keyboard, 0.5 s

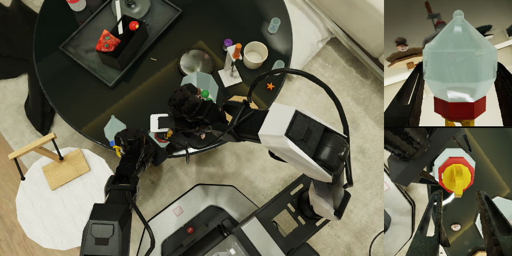R -55 818 238, -57 82 9, -3 -12 99, 31. L -96 908 247, 35 66 67, -68 -31 66, 66. Camera 992, 0 96 29, 100 0 0

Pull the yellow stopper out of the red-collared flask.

R> a14 f24 w2 k1 x1 L> x14
